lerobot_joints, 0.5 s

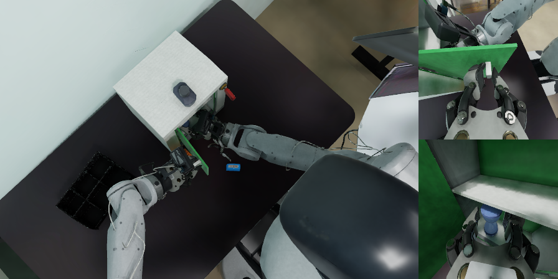R joints -76 -81 61 -83 -80 3 -4, 534 -24 141, 91 42 -5, 42 -91 0, 54. L joints 18 -43 -7 -87 44 -57 1, 382 56 210, -17 -85 -50, -98 20 0, 12. Camera 253 126 1334, 14 -13 -98, -70 -71 0
{"right_j1.pos": -76.3, "right_j2.pos": -81.2, "right_j3.pos": 60.9, "right_j4.pos": -82.8, "right_j5.pos": -80.3, "right_j6.pos": 2.6, "right_j7.pos": -3.7, "right_grip.pos": 44, "left_j1.pos": 17.9, "left_j2.pos": -42.8, "left_j3.pos": -6.7, "left_j4.pos": -86.7, "left_j5.pos": 44.0, "left_j6.pos": -57.5, "left_j7.pos": 1.4, "left_grip.pos": 10}

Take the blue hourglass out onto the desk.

{"right_j1.pos": -76.3, "right_j2.pos": -81.2, "right_j3.pos": 61.0, "right_j4.pos": -82.9, "right_j5.pos": -80.2, "right_j6.pos": 2.3, "right_j7.pos": -3.7, "right_grip.pos": 30, "left_j1.pos": 17.9, "left_j2.pos": -42.8, "left_j3.pos": -6.6, "left_j4.pos": -86.8, "left_j5.pos": 43.8, "left_j6.pos": -57.3, "left_j7.pos": 1.3, "left_grip.pos": 4}
